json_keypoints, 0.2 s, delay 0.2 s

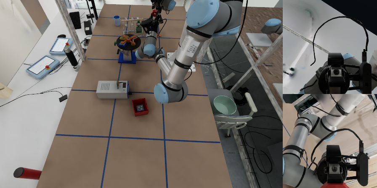R 301 31 514, 13 94 -30, 50 20 84, 64. L 302 52 507, -12 -94 31, -86 26 45, 46. Camera 377 1107 1048, 1 -55 -83, -100 -3 1
{"right": {"points": [285.3, -81.9, 550.2, 279.7, 22.9, 478.6, 321.5, 39.9, 549.0]}, "left": {"points": [316.8, 165.0, 469.8, 274.0, 60.3, 521.7, 330.8, 43.4, 492.2]}}

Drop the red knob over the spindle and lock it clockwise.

{"right": {"points": [285.8, -75.0, 548.6, 279.9, 29.8, 476.9, 321.8, 46.9, 547.4]}, "left": {"points": [316.9, 164.9, 469.7, 291.2, 55.0, 512.8, 313.8, 48.3, 501.0]}}
